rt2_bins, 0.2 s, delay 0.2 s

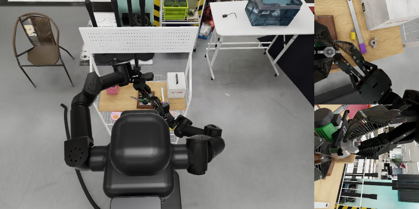R 549 -55 74, 87 48 -13, 48 -88 0, 0. L 536 -34 128, -10 -45 -89, -98 22 -1, 20. Camera -196 -49 1268, 50 -3 -87, -3 -100 2

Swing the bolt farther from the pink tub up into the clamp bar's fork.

0 128 129 128 128 128 128 255 128 128 127 129 128 98 255
